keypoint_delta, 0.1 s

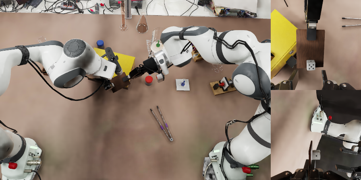R -28 945 522, -88 27 -39, -13 -93 -35, 4. L -106 890 478, 21 96 18, 44 7 -90, 45. Camera 1184, 2 90 44, 100 -2 0

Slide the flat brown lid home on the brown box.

R500499503504498492502505502 L500500500498500504502501496
